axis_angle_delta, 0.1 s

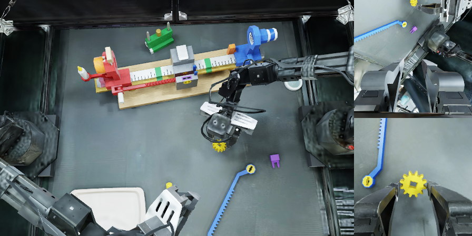R -22 -114 70, -63 18 -75, 45 88 -17, 39. L -180 -18 266, 29 -68 -68, 65 -38 66, 26. Camera -171 13 885, 27 -1 -96, -3 -100 0

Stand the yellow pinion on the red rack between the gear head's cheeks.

right position: -0.1 0.3 0.3; rotation: 0.80 0.44 0.41 0.6; gripper: 0.0
left position: 1.2 -1.4 -3.6; rotation: -0.04 -0.80 0.60 8.3; gripper: 2.5
